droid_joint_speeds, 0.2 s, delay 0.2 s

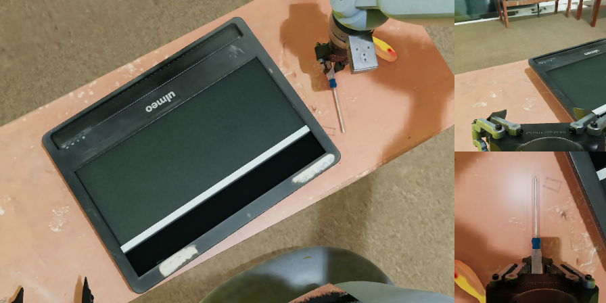R joints -130 -52 57 89 -9 26 -33, 459 -298 14, -1 0 -100, 29 96 0, 17. L joints 111 -77 -72 -135 -17 33 41, 297 329 136, 78 -23 -59, -28 -96 1, 103. Camera 175 70 1095, 20 -10 -97, -43 -90 0

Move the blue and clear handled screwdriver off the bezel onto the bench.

[0.00, -0.01, 0.00, -0.02, 0.02, 0.03, -0.01, 0.69, 0.00, 0.00, 0.00, 0.00, 0.00, 0.00, 0.00, 0.00]
